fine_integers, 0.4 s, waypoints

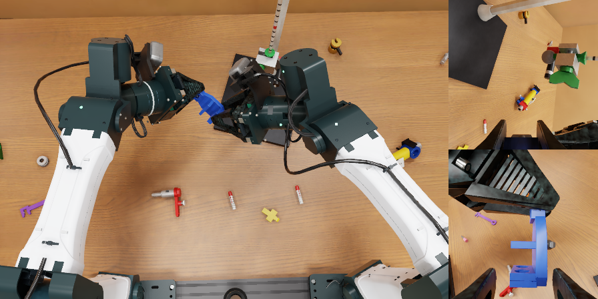R 324 35 283, 24 83 -50, 81 -46 -37, 44. L 369 83 286, 39 -75 -54, 9 -55 83, 23. Camera 34 43 928, 32 -1 -95, -3 -100 0
32373,3511,28326,-20113,-9024,-8286,4358,36902,8332,28646,21372,3259,3841,2348

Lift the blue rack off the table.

32430,3800,27510,-20250,-8932,-8204,4259,36903,8333,28639,21371,3256,3836,0
